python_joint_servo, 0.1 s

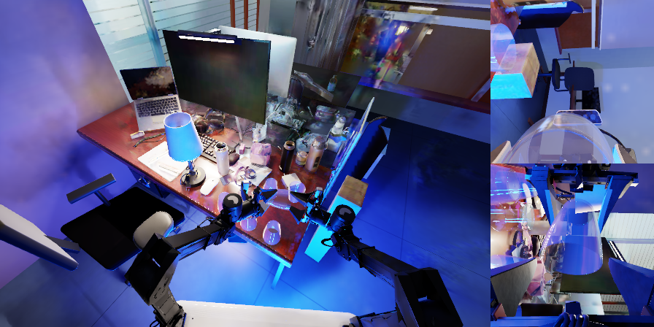R joints 13 87 39 48 -44 87, 373 -91 203, 55 84 -1, -1 2 100, 87. L joints -32 97 53 41 23 -82, 386 -21 207, 57 -82 -6, -3 -10 99, 65. Camera -52 56 846, 69 4 -73, 6 -100 0
right.servo_j([0.222, 1.517, 0.681, 0.836, -0.763, 1.527])
right.gripper.move(0.087)
left.servo_j([-0.559, 1.686, 0.918, 0.712, 0.393, -1.439])
left.gripper.move(0.065)

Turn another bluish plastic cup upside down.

right.servo_j([0.176, 1.505, 0.663, 0.811, -0.746, 1.424])
right.gripper.move(0.088)
left.servo_j([-0.591, 1.700, 0.987, 0.564, 0.330, -1.267])
left.gripper.move(0.045)
